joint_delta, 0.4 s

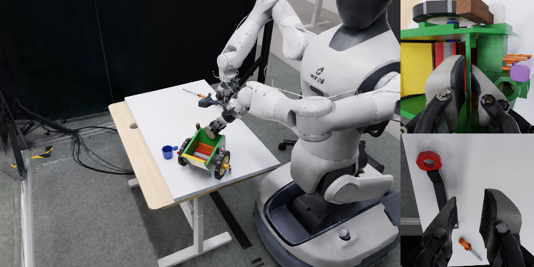R joints -74 27 32 -121 -78 -41 9, 218 -476 69, 8 0 -100, 99 13 8, 23. L joints 9 -104 13 -74 17 39 -51, 429 -211 148, 57 -29 -77, -74 -60 -32, 4. Camera 880 695 971, -32 -71 -63, -91 41 0

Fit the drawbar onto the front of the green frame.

R479517489478464509528501 L500499499500500499501496
